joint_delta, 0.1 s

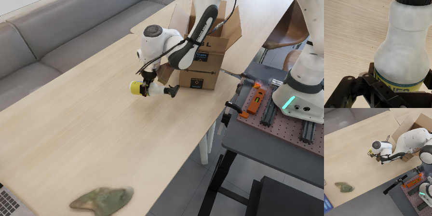R joints -2 47 21 -107 -48 153 45, 604 211 109, 14 -4 -99, -15 99 -7, 68. Camera 161 834 848, 33 -57 -75, -86 -51 1

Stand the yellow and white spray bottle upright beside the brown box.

R436527588587585327259461
